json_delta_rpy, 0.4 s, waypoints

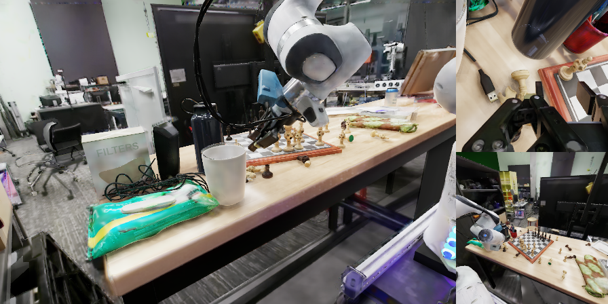R 418 211 94, 66 32 -68, 68 -63 37, 46. Camera -70 582 273, 82 -48 -31, -53 -84 -9

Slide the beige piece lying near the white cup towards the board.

{"arm": {"position": {"x": 15.4, "y": 22.3, "z": -8.5}, "rotation": {"roll": 7.5, "pitch": 8.1, "yaw": 5.8}}}
